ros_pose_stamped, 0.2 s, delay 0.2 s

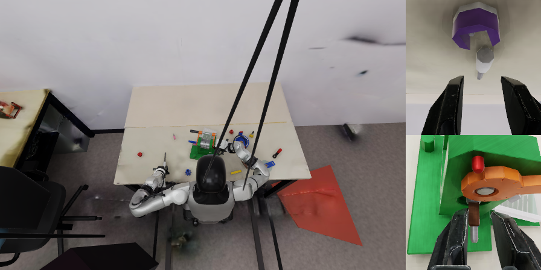R 304 -38 111, 30 69 -66, 95 -16 26, 20. L 197 287 42, 65 3 -76, -6 100 0, 31. Camera -179 24 1119, 49 2 -87, 1 -100 -1
right_pose: {position: {x: 0.3038, y: -0.0378, z: 0.1105}, orientation: {x: -0.661, y: -0.628, z: -0.377, w: 0.161}}
right_gripper: {position: 0.0196}
left_pose: {position: {x: 0.1972, y: 0.2869, z: 0.0419}, orientation: {x: -0.027, y: 0.937, z: 0.008, w: 0.349}}
left_gripper: {position: 0.0305}

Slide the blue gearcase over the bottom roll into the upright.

right_pose: {position: {x: 0.2937, y: -0.0714, z: 0.1258}, orientation: {x: -0.657, y: -0.646, z: -0.362, w: 0.144}}
right_gripper: {position: 0.0352}
left_pose: {position: {x: 0.1972, y: 0.2868, z: 0.0419}, orientation: {x: -0.027, y: 0.937, z: 0.007, w: 0.349}}
left_gripper: {position: 0.0298}
